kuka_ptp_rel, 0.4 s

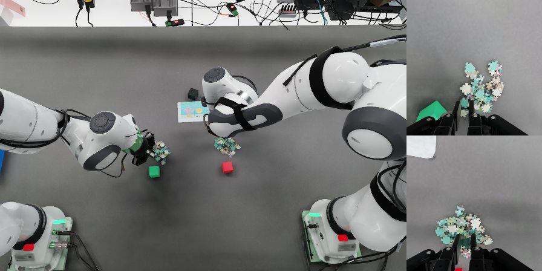R joints 40 24 8 -123 -5 131 41, 335 -150 58, -14 -19 -97, 22 -96 16, 18. L joints -35 10 -19 -156 -5 177 -111, 262 154 58, 8 -21 -98, 88 -45 17, 16. Camera -80 -29 1024, 40 -3 -92, -3 -100 2

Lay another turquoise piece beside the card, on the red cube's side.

R: PTP_REL {A1 0.13, A2 -0.02, A3 -0.13, A4 0.04, A5 0.07, A6 -0.03, A7 -0.05}
R: GRIP(18.5)
L: PTP_REL {A1 -0.17, A2 -0.02, A3 0.09, A4 0.03, A5 -0.27, A6 -0.04, A7 0.21}
L: GRIP(14.9)
